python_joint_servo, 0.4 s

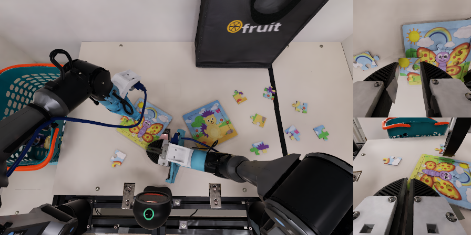R joints 41 113 -24 -37 -62 4, 194 63 21, 20 90 -38, 98 -21 1, 4. L joints -24 104 -72 -1 61 13, 319 151 41, 3 -3 -100, -56 -83 0, 39. Camera 143 -26 585, 28 1 -96, 1 -100 -1
right.servo_j([0.715, 1.966, -0.422, -0.645, -1.082, 0.067])
right.gripper.move(0.004)
left.servo_j([-0.421, 1.818, -1.263, -0.015, 1.066, 0.222])
left.gripper.move(0.039)

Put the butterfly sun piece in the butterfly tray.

right.servo_j([0.711, 1.992, -0.407, -0.650, -1.021, 0.064])
left.servo_j([-0.488, 1.980, -1.482, -0.002, 1.132, 0.098])
left.gripper.move(0.033)
